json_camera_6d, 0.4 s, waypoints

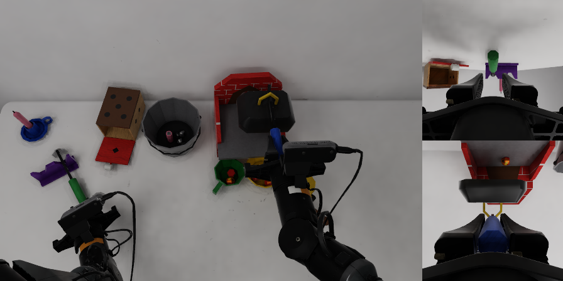R 131 4 625, -4 -67 74, -100 3 -2, 19. L -300 157 727, -47 -46 75, -84 49 -22, 31. Camera 776, 0 -44 -90
{"right": {"position": [0.131, 0.004, 0.625], "rotation": [0.011, 0.743, 0.669, -0.999, 0.034, -0.021], "gripper": 0.019}, "left": {"position": [-0.300, 0.157, 0.727], "rotation": [0.264, 0.741, 0.617, -0.844, 0.487, -0.225], "gripper": 0.031}}

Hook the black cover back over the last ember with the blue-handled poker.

{"right": {"position": [0.111, 0.010, 0.637], "rotation": [0.029, 0.734, 0.678, -0.998, 0.061, -0.023], "gripper": 0.000}, "left": {"position": [-0.300, 0.156, 0.727], "rotation": [0.264, 0.741, 0.618, -0.844, 0.488, -0.224], "gripper": 0.031}}
